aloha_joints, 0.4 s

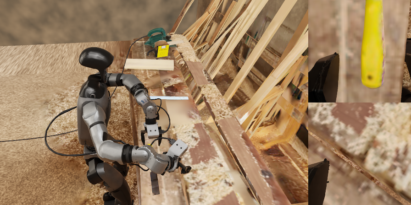R joints -38 -73 2 31 30 33 70, 340 -320 125, 61 46 -64, 58 -81 -3, 80. L joints -122 -7 -92 44 -85 59 -30, 240 -171 79, 0 -36 -93, -100 -2 1, 61. Camera 166 -857 829, 10 80 -59, 99 -12 0
[-2.135, -0.122, -1.605, 0.762, -1.484, 1.033, -0.532, 0.76, -0.655, -1.270, 0.037, 0.542, 0.528, 0.584, 1.218, 1.00]

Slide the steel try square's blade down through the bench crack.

[-2.135, -0.122, -1.605, 0.762, -1.484, 1.033, -0.532, 0.78, -0.776, -1.242, 0.120, 0.608, 0.461, 0.584, 1.242, 1.00]
